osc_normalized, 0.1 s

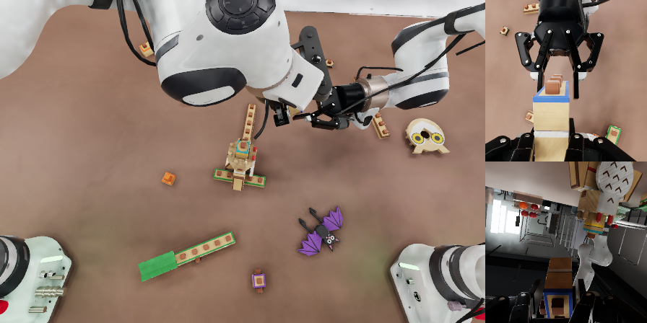R 371 -142 239, -25 97 6, -95 -23 -22, 47. L 352 -96 276, 28 -29 -92, -95 -22 -22, 32. Camera 5 1 790, 37 -2 -93, 2 -100 3

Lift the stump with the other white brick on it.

[0.011, -0.040, -0.003, 0.000, 0.000, 0.000, -0.05, 0.004, -0.004, 0.003, 0.001, -0.004, 0.000, 0.99]
